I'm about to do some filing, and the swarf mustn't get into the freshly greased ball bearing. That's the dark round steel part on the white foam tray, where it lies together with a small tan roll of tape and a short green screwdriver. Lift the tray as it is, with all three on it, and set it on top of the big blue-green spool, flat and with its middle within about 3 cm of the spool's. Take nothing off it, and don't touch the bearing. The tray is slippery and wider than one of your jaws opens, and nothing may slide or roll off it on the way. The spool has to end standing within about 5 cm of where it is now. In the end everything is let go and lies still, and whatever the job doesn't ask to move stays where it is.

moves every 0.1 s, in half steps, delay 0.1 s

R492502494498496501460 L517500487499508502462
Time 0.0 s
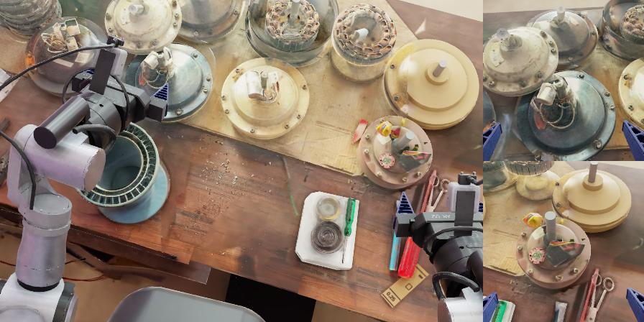C572 R585756318499559581600499502104e585727200 L457754372529557577594499465104e421746267

R484502488496494501460 L534502472499518504462
R481506484496492501460 L550502462497526505476e459492503
R478508481494490502460 L552506455495528505494e452490507
R483508484494492502460 L545506461498524507500
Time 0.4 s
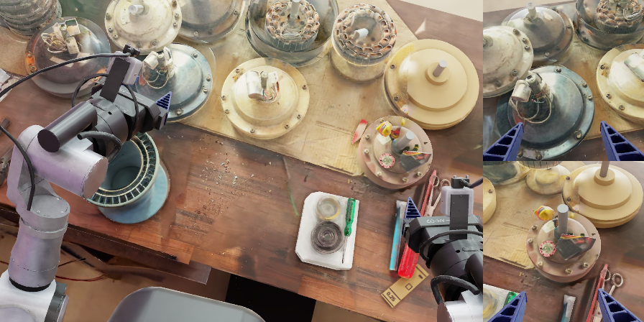C572 R582757316494561579600501507050e585726199 L465754366538559571588500452067e417745267

R484510486496492501464 L547508460498524507500
R481516482496490501479 L552510455498528507500
R481516484496492501494 L545508461499524504500e477490508
R482518486494492502500 L546510463497524505500e478490512
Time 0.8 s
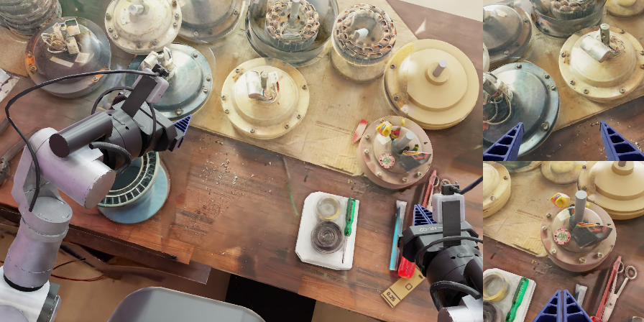C572 R578760313488563576599502513003e586724197 L475756357548562562577503437066e414744268

R479520485494490502500 L552514457498528507500
R486520485494492502500 L548512462497524505500
R486522487495492504500 L544516463498524507500
R484524488494490502500 L549520458498528507500
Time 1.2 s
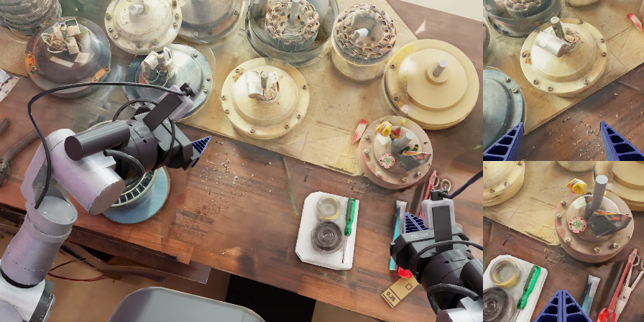C572 R574763310482566573598504520003e586724196 L485758349556565551565505424066e413743270

R488524487494492502500 L545518461495524505500
R486524487494492502500 L544520463495524505500
R486528487494492502500 L551522459498528507500
R487524489495492504500 L544522463497524505500
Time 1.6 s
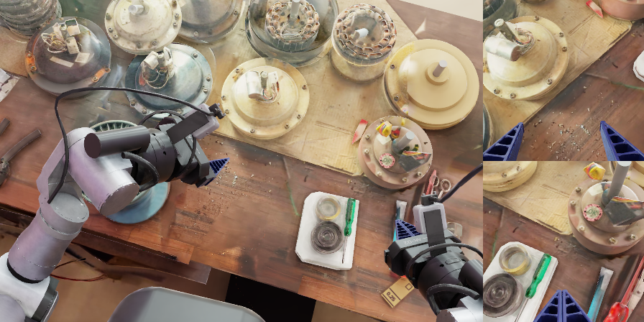C572 R571768308477568570596506526003e587723196 L495762341561569539549506413066e414742272

R489524489495492504500 L546522463497524505500e505490517
R489526489494490502500 L549526460498528507500e508488523
R489524491494492502500 L542524464498526507500
R492524492494492502500 L542526464495524505500
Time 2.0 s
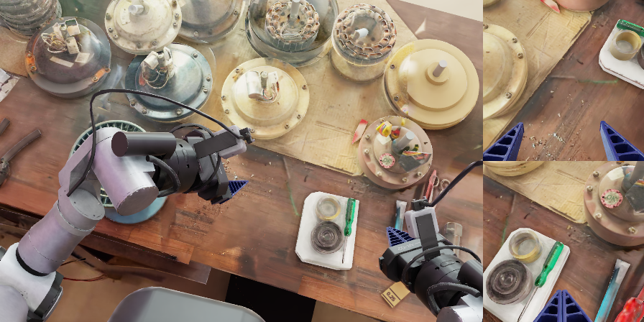C572 R568773306471570565594509532003e587723197 L504767333565572525531506405066e416740276

R489528491494490502500 L547530460495526505500
R491526490494492502500 L542528464497524505500
R489526491494492502500 L540530466497524505500
R489528491494490502500 L543536461498526507500
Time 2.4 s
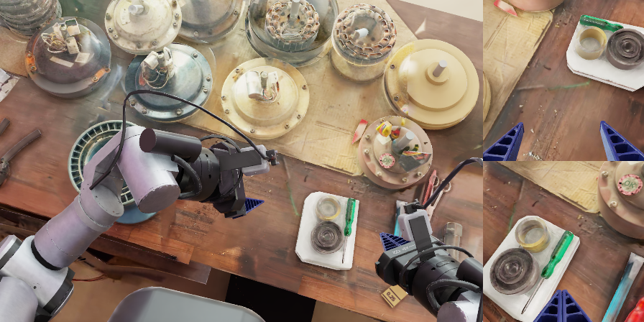C572 R566778304466572561592512537003e587724198 L513773325565575512513504401066e421739279

R492526492494492502500 L540532466497524505500e521484523
R494526493494494502500 L535530470495522505500e518480526
R492524494497492503500 L529532476498520507500
R492520494497494503500 L529528476499518504500
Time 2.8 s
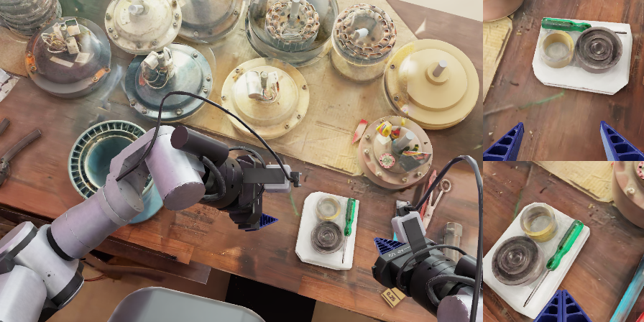C572 R564783303462573556589514542003e587724200 L521779318563578499495503400066e426736282

R495518495496496501500 L521524480499514502500
R495512497 L513516488499510502500
R495510497499498502500 L512514491499508502500e505484517
R495510497499496502500 L512512491499508502500e503482520
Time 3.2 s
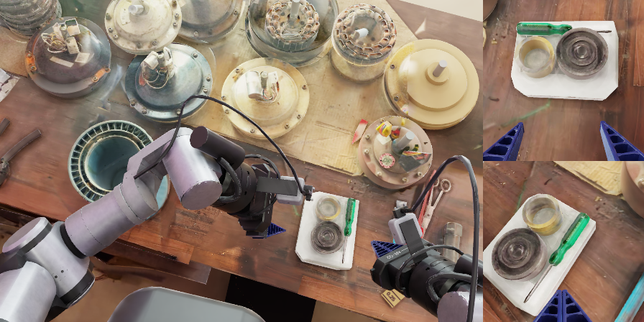C572 R564785302460574554588515545003e587725201 L525783315561579492486502401066e430735284

R495508497 L507514494499506502500
R495506497 L507512494499506502500
R495508497498498501500 L508510492
R497508497 L508508492500506500500
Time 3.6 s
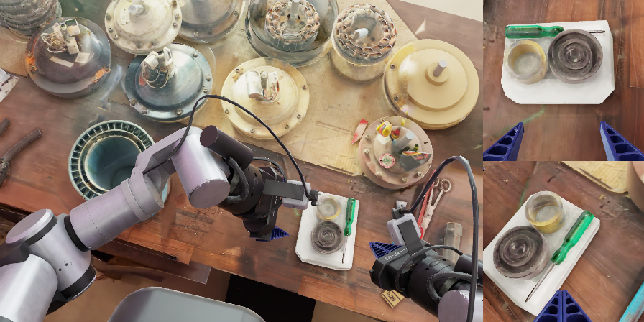C572 R563787301458574553587516546003e587725201 L527786313560580489481501402066e432733286

R498508499498498501500 L506510492500506500500e502486514
R498506499 L505508496499504502500e500484516
R496504499 L500504500
R496502499
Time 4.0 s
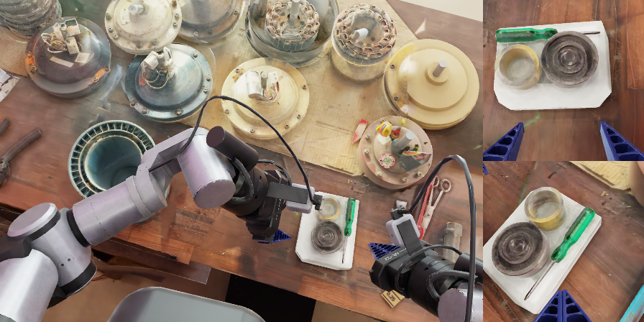C572 R563788301458574552587516547003e587725202 L528787312559580487478500402066e433731288

hold
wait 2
R499522504498498501500 L501520502
R501542510 L499542504500498500500
R498556509500496500500 L499560502500494500500
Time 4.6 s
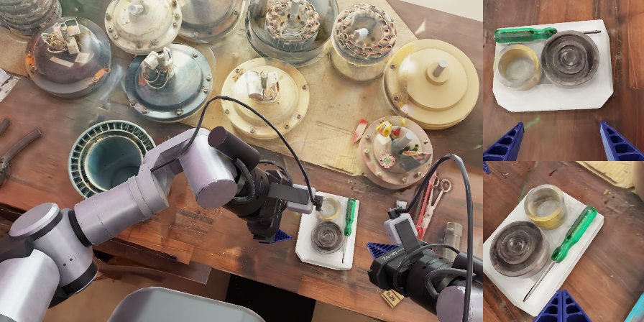C572 R563791302457575551586517548003e586726203 L529790312559580487478500403066e433731288

R493564506 L502568501
R494540502 L502544499e505496503
R494526500 L500530500e503490510
R495528504 L505530505
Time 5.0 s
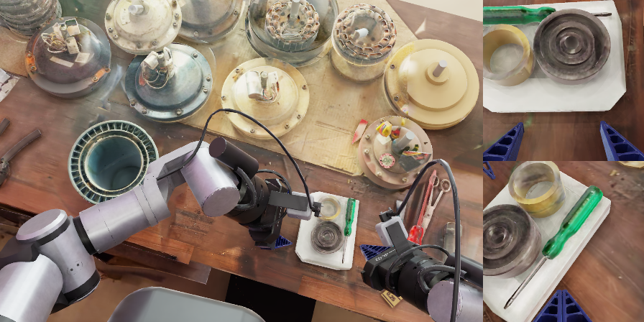C572 R562801303456575550585517549003e583730206 L530800312559580488480500402066e435733286

R486524502 L512524497
R482508503 L520510497
R479498506501498502500 L520498499499500498500
R476496504501498504500 L515494496e504486514
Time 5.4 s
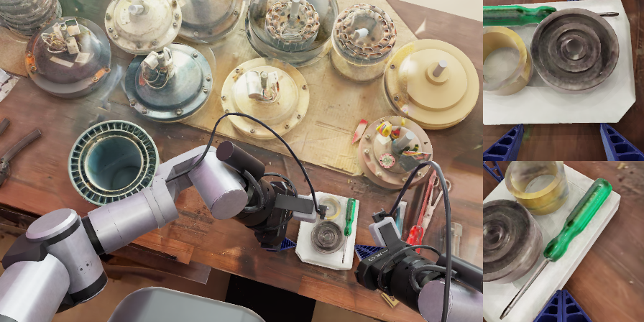C572 R559804303457575550586517549003e581732207 L532803311559580488480500402066e438732286

R474494503502498506500 L519488493499500496500e500484516
R468494503502498508500 L523486492500502494500
R468494503502498508500 L525486491498502492500
R470490504502496508500 L526482491498500492500
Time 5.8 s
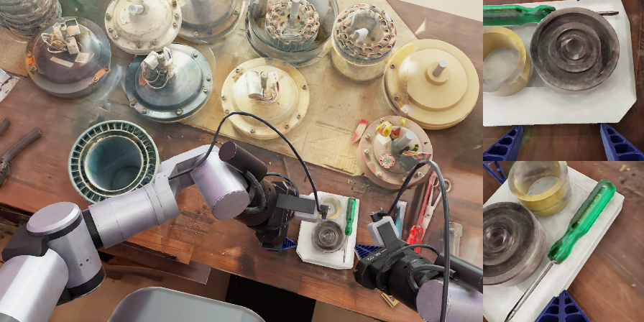C572 R559804303457575551586517549001e581732207 L533803312559580488480500402066e438730288

R470488504502496506505 L526478491500500494500
R469480502500498506505 L526470491500502494500e497486513
R469472502502496506505 L526462491500502492500e495482518
R472478504502496506505 L529466492500502492500
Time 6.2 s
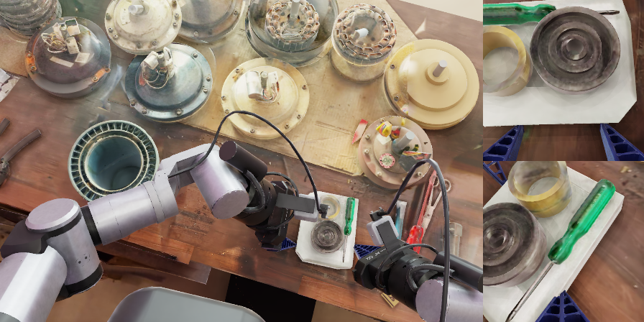C572 R558803304457575550586517549000e581732207 L532803312558580488480499402066e437729289

R473488501502498508505 L528474490500502492500
R474490503502496508505 L528478490499502490500
R474490503502496506505 L528478490499500490500
R474490503502498506505 L528478490500500492500
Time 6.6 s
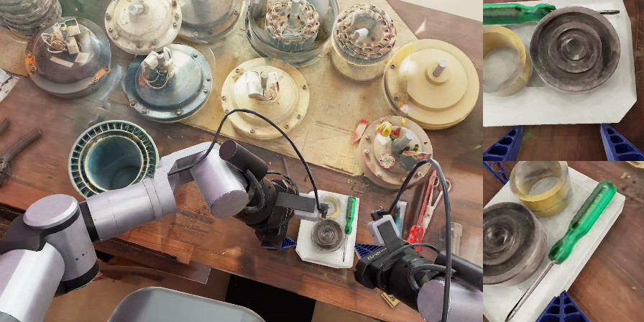C572 R558802304456574550585517549000e582732207 L532802312558580488480500402066e437728290

R474492503502498506505 L528478490500502492500
R474492503502498506506 L528478490500502492500
R474490503502496506505 L528478490500502492500
R472476504502494506505 L526462491500500492500
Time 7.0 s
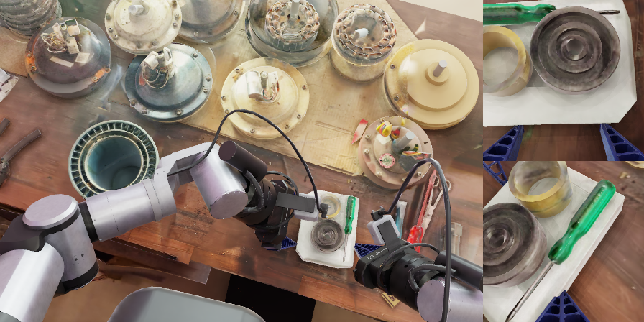C572 R558802304456575550586517549000e582732207 L532802312558580488480500402066e436728290

R470462504502494506506 L524446489500498492500
R465440508502492506505 L517426493502496491500
R460428507502488506505 L511414493502494491500
R447412512502486506506 L497400497501494489500
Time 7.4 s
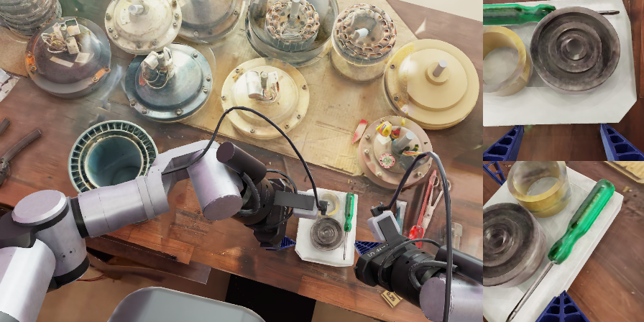C572 R557795304455575549584517551000e584729208 L531794311558581490484499401066e432726292

R437404511502484506505 L485392498501492489500
R425406514504482505505 L473394501502490491500
R417412514504484505505 L463402502502492491500
R407422515502482506506 L452410505502492491500
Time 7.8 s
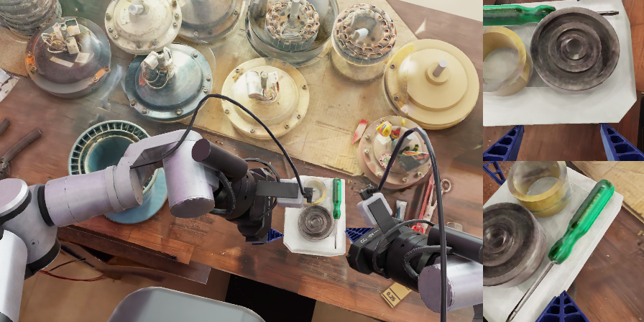C572 R548778307451575545580517558000e588726213 L522777312560580495492499400066e420722295

R400428513502482506506 L445418505502490491500
R406442511502484506505 L449432504502492493500
R409454510504484505505 L455446504502494493500
R419462508502486506505 L464454504502494493500
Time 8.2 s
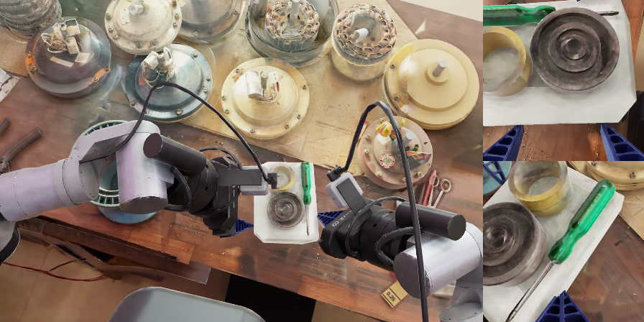C572 R534766311448575541575517564000e588725224 L507765314560580499500500400066e406716295

R417464508502486506505 L462458504502494493500
R411466510502486506505 L454458506502494493500e451492478
R415468507502488506505 L458462507500494494500e454494477
R415472507502488506505 L458466507502492491500
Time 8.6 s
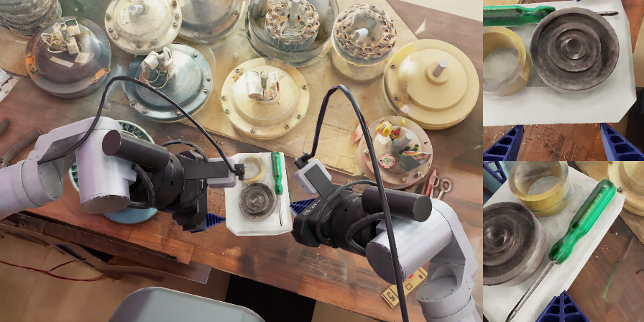C572 R522760314445575538571517569000e585725234 L495759315560580503505500400066e394713291

R409474508502486506505 L453468509502492493500
R415476507502486506505 L457470508502494493500
R415478507502486506505 L457472510502494493500
R408480506500486506505 L451474509502492493500
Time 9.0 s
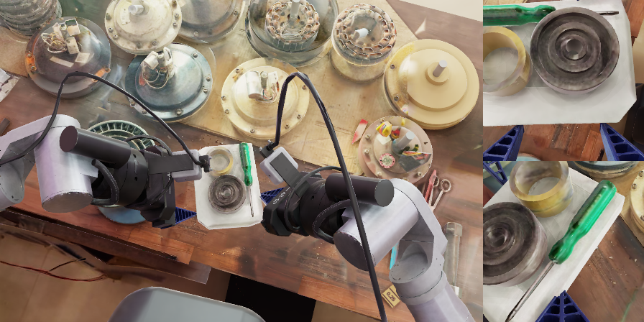C572 R509757317443574535566517573000e580725244 L482756317560580506511500401066e384709286

R412482505500488506505 L455474510502492493500
R414484505499488504505 L456478512502494493500
R410486506499486504505 L452480513504492493500
R412486505500488506505 L456482512504492493500e464484458
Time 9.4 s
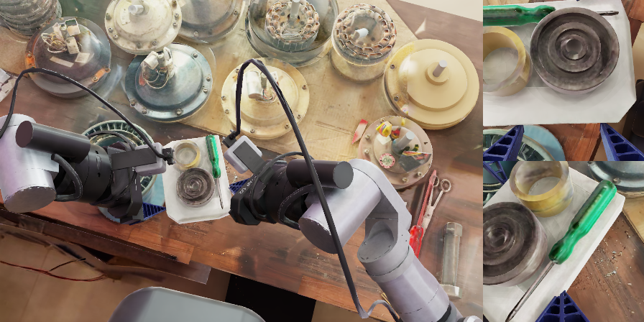C572 R495755320441575531562517577000e572725254 L469754318559580510517500401066e374703278

R412490503500488506505 L454484513502492493500e470486458
R408490504500486506506 L450484514502492493500
R412490503502486506506 L452486515503492495500
R412492503502488506505 L452490515503490495500
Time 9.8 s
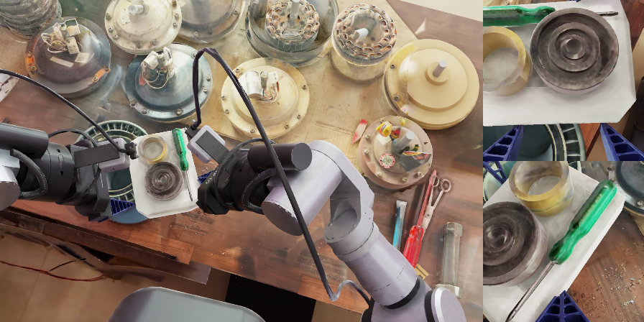C572 R482755323440575527557517580000e563724262 L455754320559580513522500402066e367698269

R410492504500488506505 L452492515502490493500
R418492502500488506505 L457490516503492495500
R437490498500490506505 L475488515503494495500
R445492494500492506505 L483490513505496495500e495508481
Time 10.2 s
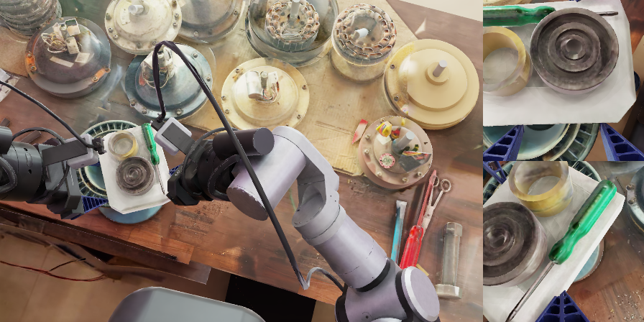C572 R471756326439575524554517583000e554723268 L444755321558580516527500404066e363694261

R445492494500492506506 L483490513505496495500e495510481
R446492492502490506505e486484516 L485490512503496495500
R452490492502492506505e492482515 L491490511503496495500
R458490489500494506506 L496490509503496495500
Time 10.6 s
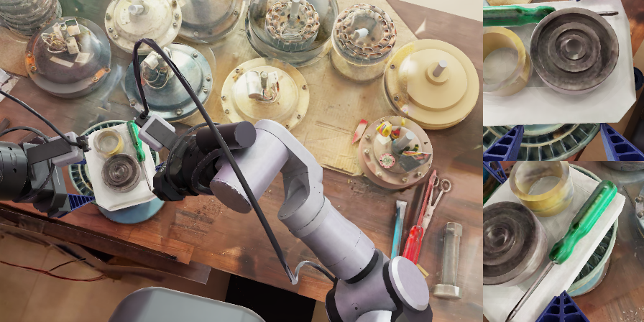C572 R465756328438575523551516584000e550721270 L438755322557580518529501404066e362695258

R462490490498494507505 L499488511503498495500
R462490490498494507505 L499488511503498495500
R461492488500494506506 L498490509503498495500
R461492488500492506505e495486512 L498490509503498495500
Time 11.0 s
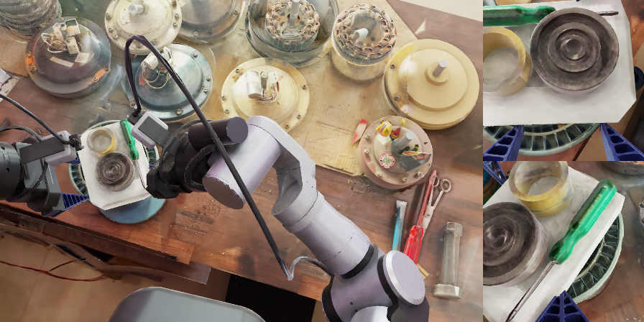C572 R462757328438575523551517584000e549719272 L436756323557580519531500405066e361695256

R461490488500492506505e497482513 L500488508503498495500
R470488488500494506505 L508486508505498495500
R474488487500496506505 L512488507505498495500
R475488486500496506505 L515486508505500495500
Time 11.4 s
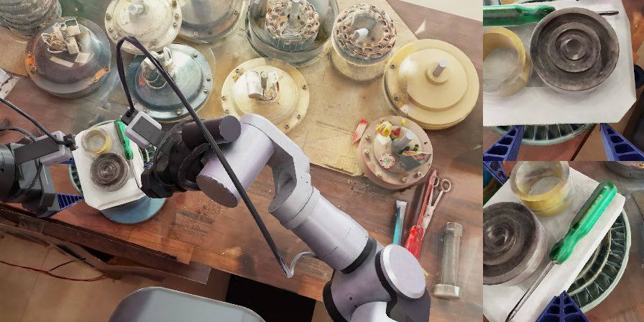C572 R460757329437575522549517585000e549717273 L434756323556580519532500405066e361695255

R475488486500496506506 L513486509503500495500
R475488486500496506506 L513486509503500495500
R475488486500496506505 L515486508505500495500
R475488486500496506505 L515486508505500495500
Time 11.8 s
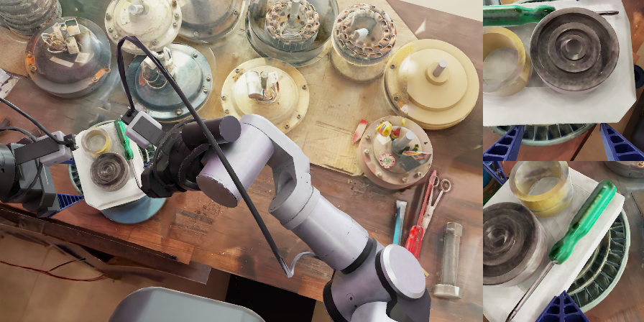C572 R460757329437575522550517585000e549717273 L434756323556580519532500405066e361695255

R475488486500496506505 L513486509505500495500
R473488491500496506505 L511490511502500493500
R470492498500496506506 L511494516502500493500
R472492495500494506506 L510494514502500493500
